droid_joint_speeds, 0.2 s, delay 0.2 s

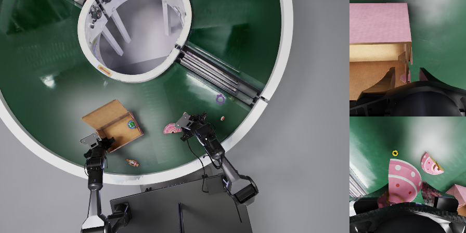R joints 20 102 -86 5 65 -18, 374 -163 149, 25 13 -96, -56 83 -3, 52. L joints -5 99 -67 10 42 -26, 397 282 90, 46 17 -87, -26 97 5, 36. Camera 380 -85 1189, 4 -2 -100, -26 -97 1

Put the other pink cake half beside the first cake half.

[0.20, -0.08, 0.15, 0.09, -0.04, -0.28, 0.40, 0.00, 0.00, 0.00, 0.00, 0.00, 0.00, 0.58]
